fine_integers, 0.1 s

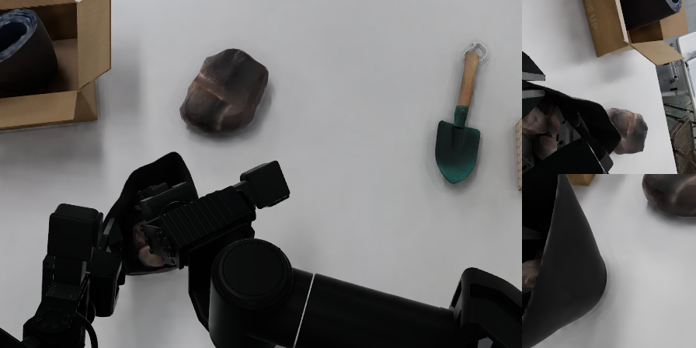R 465 163 100, 26 38 -89, -85 -34 -39, 47. L 444 220 141, 72 -9 -69, -19 -98 -8, 9. Camera 217 37 1031, 31 -1 -95, -4 -100 0
46506,16335,9958,-22467,14321,-194,4678,44413,21963,14084,28623,-3332,12448,895

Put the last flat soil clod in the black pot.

46599,16266,10095,-22453,14311,-225,4761,44416,21948,14093,28612,-3334,12439,0
